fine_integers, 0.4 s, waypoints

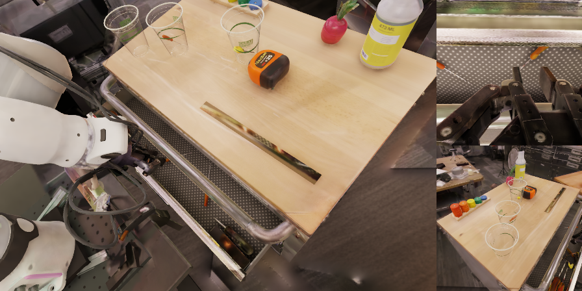R 314 -6 -57, 37 0 -93, -3 100 -2, 27. Camera 320 -372 451, 20 46 -86, 71 -68 -20
31427,-607,-5699,-486,27643,-138,2665

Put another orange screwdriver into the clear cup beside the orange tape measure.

31194,-455,-5907,-476,27714,-58,2735
